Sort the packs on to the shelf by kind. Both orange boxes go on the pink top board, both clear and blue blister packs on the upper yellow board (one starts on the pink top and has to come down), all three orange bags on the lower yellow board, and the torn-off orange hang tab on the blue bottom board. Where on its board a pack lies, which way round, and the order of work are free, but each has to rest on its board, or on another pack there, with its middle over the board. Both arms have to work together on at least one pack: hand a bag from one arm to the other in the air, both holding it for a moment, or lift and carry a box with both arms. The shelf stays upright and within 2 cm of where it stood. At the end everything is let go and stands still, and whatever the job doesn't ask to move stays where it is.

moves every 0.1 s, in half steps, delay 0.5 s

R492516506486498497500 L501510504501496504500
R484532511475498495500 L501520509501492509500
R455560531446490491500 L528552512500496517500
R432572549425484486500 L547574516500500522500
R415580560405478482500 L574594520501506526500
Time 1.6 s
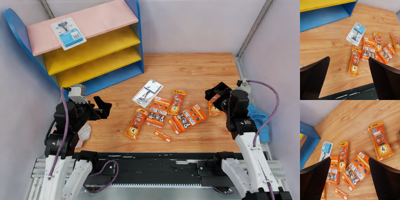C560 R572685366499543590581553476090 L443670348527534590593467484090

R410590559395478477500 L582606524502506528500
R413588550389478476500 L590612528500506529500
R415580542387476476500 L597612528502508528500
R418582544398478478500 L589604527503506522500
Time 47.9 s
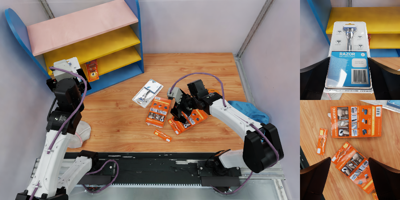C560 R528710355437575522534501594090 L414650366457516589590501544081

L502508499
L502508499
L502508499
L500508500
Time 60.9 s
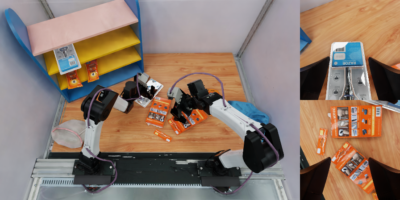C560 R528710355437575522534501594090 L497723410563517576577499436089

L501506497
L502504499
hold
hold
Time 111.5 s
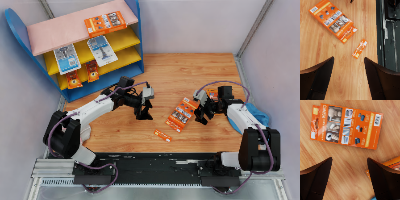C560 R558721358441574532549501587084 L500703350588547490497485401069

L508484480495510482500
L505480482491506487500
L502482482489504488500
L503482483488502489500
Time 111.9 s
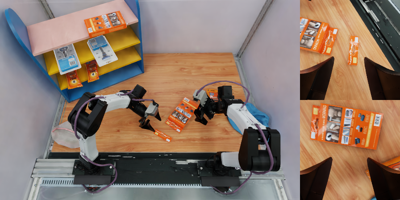C560 R558721358441574532549501587084 L505722341581538455453495412069

L503482483486502490500
L503484483487502492500
L501488484489502495500
L499494488492502498500
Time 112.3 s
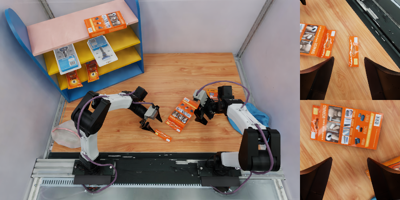C560 R558721358441574532549501587084 L506723340580537453449501414069

L497498492
L498500497
hold
hold
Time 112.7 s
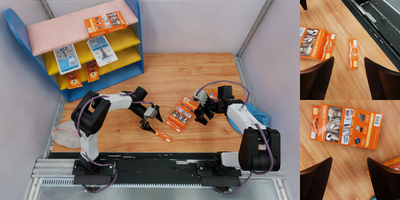C560 R558721358441574532549501587084 L506721339581532451448501415069

hold
L501502504
L501500504
L501500504
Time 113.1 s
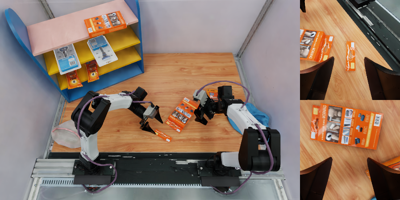C560 R558721358441574532549501587084 L506721338581530449448498415069

hold
hold
hold
hold
hold
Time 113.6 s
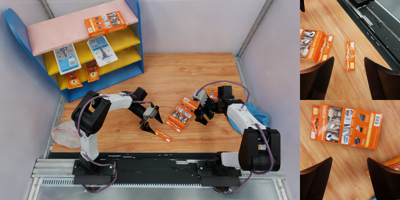C560 R558721358441574532549501587084 L506721338581530449447497415069

L500516500503498501487
L499530498503498501487
L498544497503496501490
L493558490
L491564487496496505500
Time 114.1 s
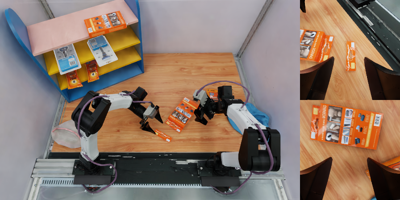C560 R558721358441574532549501587084 L506721338581530449447498415069

L493560490
L495558493
L494556492
L493552490
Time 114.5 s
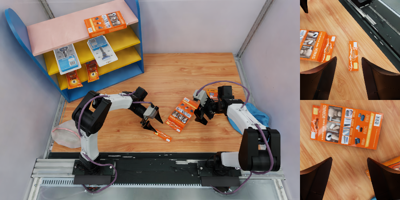C560 R558721358441574532549501587084 L507722339582530450448501415057

L492546488
L492532488
L491524487
L491518487
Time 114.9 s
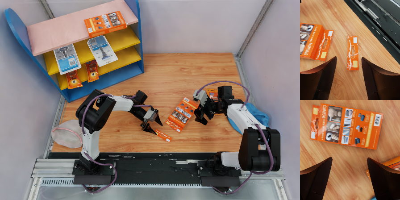C560 R558721358441574532549501587084 L507730339582530451448501414057

L490516485496498505500
L489518484496498505500
L489518484495498506500
L491514487496498505500
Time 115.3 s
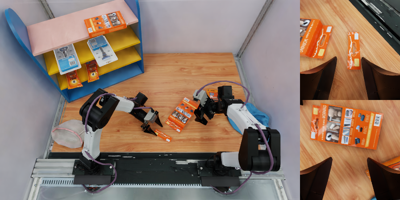C560 R558721358441574532549501587084 L507734339582530451448501414057

L493510493
L493510493
L494510495
L493510497502500506500
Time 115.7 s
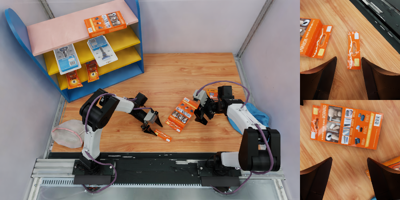C560 R558721358441574532549501587084 L507735339582529451449501414057

L493508497502500506500
L493508497502500506460
L493508497502500506460
L493508497502500506460
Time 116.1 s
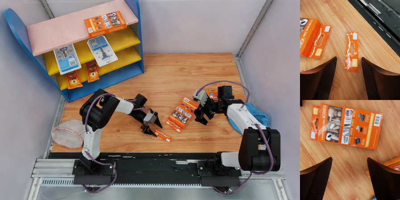C560 R558721358441574532549501587084 L507735338583528451449500414057

L494508499502500506473
L494508499502500506473
L494508499502500506473
L494508499502500506490
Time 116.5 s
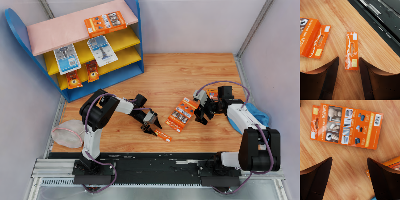C560 R558721358441574532549501587084 L507735338583528451449500414028

L494506499
L494506499
L494506499
L496506501
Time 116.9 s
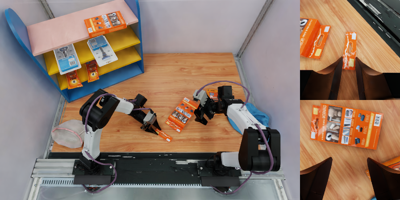C560 R558721358441574532549501587084 L507735338583528451449500414028

L496506501
L496490501
L497472499
L496432501
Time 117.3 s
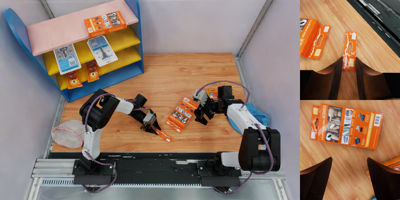C560 R558721358441574532549501587084 L506735337583528451449501414028

L498392504501496502490
L494362548504462492490
L491346593509430484490
L469382614508400480490
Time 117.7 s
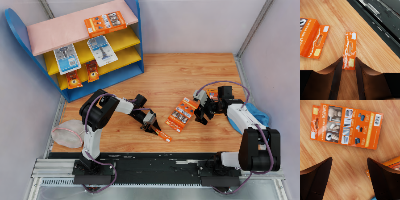C560 R558721358441574532549501587084 L506735337582529451449500414028

L452418632509384477490
L442452632507378478490
L433462633509374477490
L430448638517372476490
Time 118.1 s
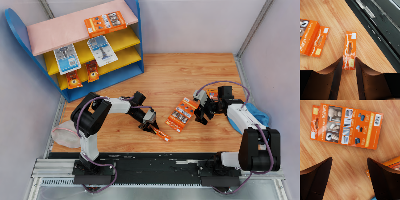C560 R558721358441574532549501587084 L503723337585535461459498409028

L427434645525372476490
L422430641527374476490
L416434635527374476490
L415438624527374479490
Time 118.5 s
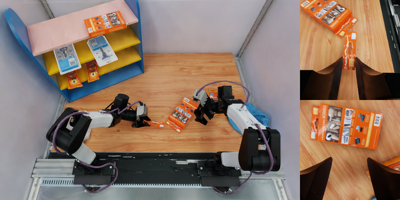C560 R558721358441574532549501587084 L494722347592538504505497400028

L412442616527374479490
L408452609524374481490
L405454606524374481490
L412444612529374482490
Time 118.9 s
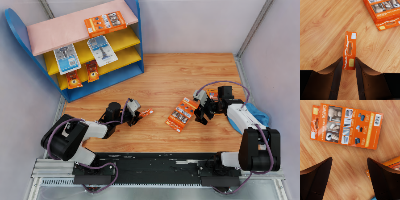C560 R558721358441574532549501587084 L481725361572539557561502421028

L420438610532376483490
L428444610529386482490
L430454606526394485490
L447458597523428484490
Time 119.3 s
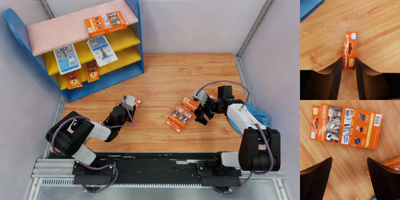C560 R558721358441574532549501587084 L469727372529538588593509465028

L459462586519454485490
L474468557515476487490
L492468542515488487490
L508468533515494487490
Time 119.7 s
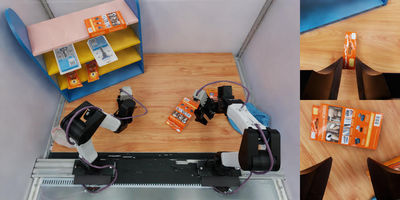C560 R558721358441574532549501587084 L459725387478530593597511519028

L511468531515496487490
L511468531515498487490
L513466533515498487490
L510468529516498489490
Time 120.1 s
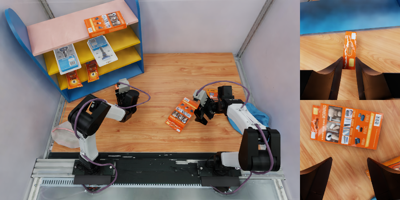C560 R558721358441574532549501587084 L452724396457527586590510542028

L507476524513498491490
L505486514508498494490
L502494506
hold
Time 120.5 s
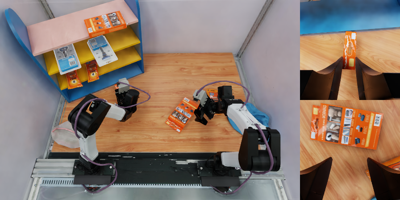C560 R558721358441574532549501587084 L452723396456527586590509543028

hold
hold
hold
L492502513
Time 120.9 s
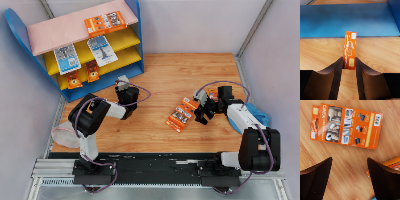C560 R558721358441574532549501587084 L453720400456524587590503544028

L485504527
L468506563
L456510591
L456516603496508501490
L464522600496510501490
L479528582494514502490
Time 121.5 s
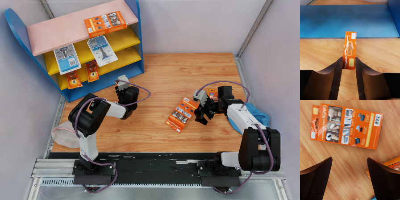C560 R558721358441574532549501587084 L452720401456523587589502545028

L490532570495516503490
L496538551495514503490
L499538542497512502490
L506534527498512501490
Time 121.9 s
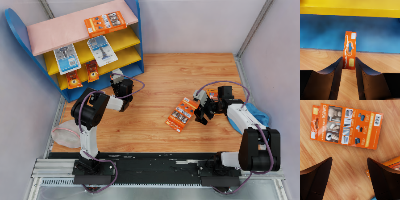C560 R558721358441574532549501587084 L442722415451523584586500550028

L511530519500512500490
L511516512501510502490
L510504510501508502490
L508498509501508502490
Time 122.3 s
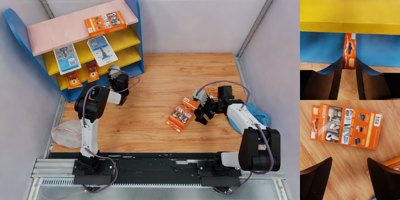C560 R558721358441574532549501587084 L438728424452525584587502549028

L509498506498508501490
L509500506498508501490
L509500506498508501490
L506500505498506501490
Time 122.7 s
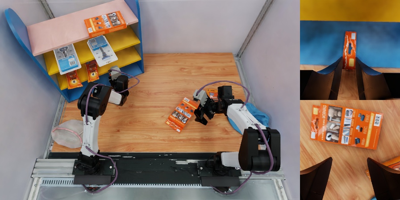C560 R558721358441574532549501587084 L438732426454525585588502547028

L505500504
hold
hold
hold
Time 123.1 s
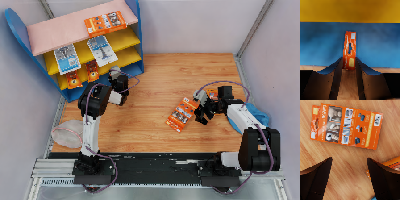C560 R558721358441574532549501587084 L439732426455525586589502546028

L499500498500500500525
L499500498500500500525
L499500498500500500523
hold
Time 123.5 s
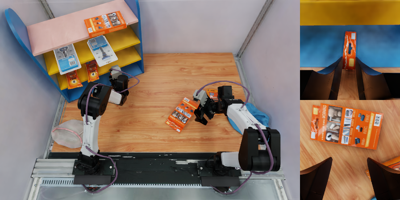C560 R558721358441574532549501587084 L440731427457525586590502544028

hold
hold
R490502500498508501487 L503486491
R482504498497518499487 L508470483
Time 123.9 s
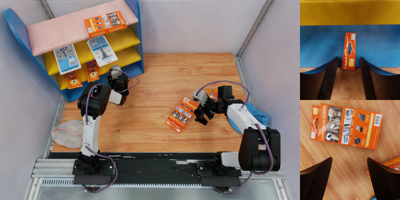C560 R558721358441574532549501587084 L440731427457525587590502544051

R474508498497526499490 L527452440
R471504500501532497500 L548436400
R482494510506526498500 L566442353494500499500
R495490518509520499500 L582454333491500497500
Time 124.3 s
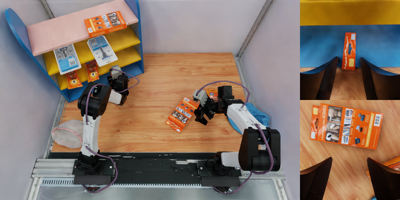C560 R558721358441574532549501587082 L440731427457525587590502544052

R504490519509514499500 L606484343469522483500
R504494517508510497500 L621512359446544471500
R503494512508506497500 L637520385431564460500
R501494512508504497500 L649526395424576453500
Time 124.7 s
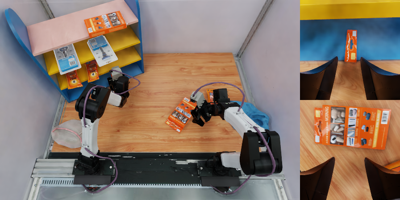C560 R555724355444576533556505582071 L443727419458526587590503543052

R498492508506502498500 L665522404421584448500
R497494507 L676510406421588445500
R499496503 L677498401422590442500
L675494397420590443500
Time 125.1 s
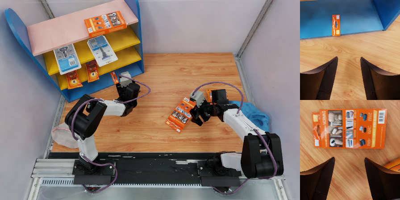C560 R554723356447576537561505579071 L463718400475536590596497527052

L671504392419592446500
L662508389416592448500
L653502388416592448500
L651490387419592449500
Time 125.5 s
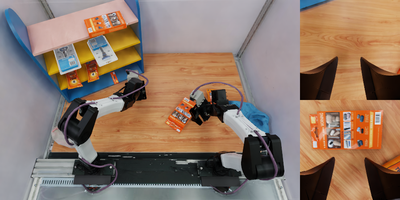C560 R554723357448575540563502578071 L484717392520563575597477494052

L628502422428586452500
L605518452436578456500
L557530480455554470500
L515536494470532484500
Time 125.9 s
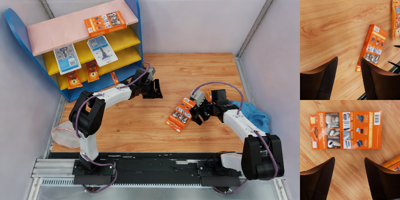C560 R554723357448575540563502578071 L510716385561570536579447470052

L488514482479516495500
L487484487489510495500
L493474483493508493500
L499478477491508494500
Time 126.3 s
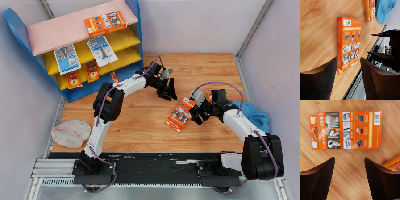C560 R554723357448575540563502578071 L531720384581558492552423463052

L500480476491506497500
L499482477491506497500
L499484481493506497500
L500484486495504496500
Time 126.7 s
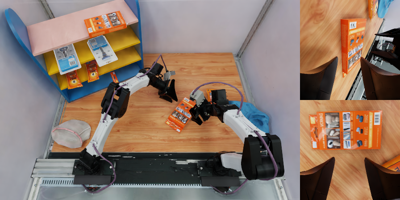C560 R554723357448575540563502578071 L531726385582555482547419466052

L502486492
L502488496
L502490499
L502492499
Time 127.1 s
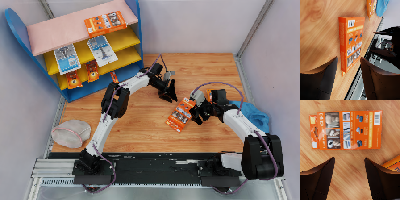C560 R554723357448575540563502578071 L530725384582554480546417467052

L501492502
L501492502
L499494503
L501494502
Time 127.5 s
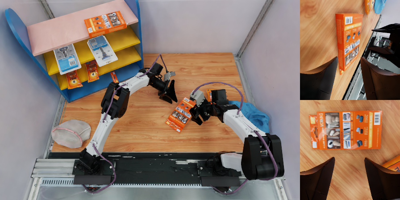C560 R554723357448575540563502578071 L530724382582552477544416468052

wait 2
L498506501
L498506501
L500506500
L500506500
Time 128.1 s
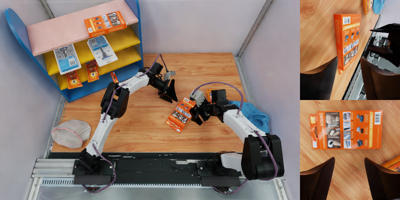C560 R554723357448576540563502578071 L530723382583552478544416468052

L500506500
L498506501
L499506498
R496514501 L499518496499500503460
R494528502 L500530493499500503460
R494546502501498502500 L500544493499500503468
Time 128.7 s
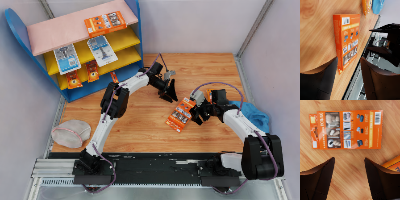C560 R554723357448576540563502578071 L531722382583552478544416468052

R492562503 L501556494
R491564504 L504562495
R490556510 L507568495499498503500
R490532514507498500500 L508574494
R491516516507498500500 L508582494
